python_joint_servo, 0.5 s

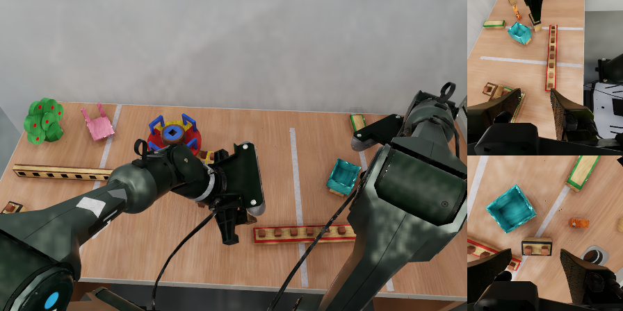R joints -30 104 -70 -2 60 -60, 296 -317 60, 0 0 -100, 53 -85 0, 85. L joints -25 76 -36 -42 38 88, 216 -38 99, 20 -53 -82, -98 -17 -13, 53. Camera -112 -31 712, 58 3 -81, 6 -100 0
right.servo_j([-0.521, 1.819, -1.221, -0.028, 1.052, -1.054])
right.gripper.move(0.085)
left.servo_j([-0.431, 1.321, -0.626, -0.729, 0.658, 1.544])
left.gripper.move(0.053)

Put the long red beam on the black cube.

right.gripper.move(0.086)
left.servo_j([-0.511, 1.430, -0.615, -0.758, 0.635, 1.545])
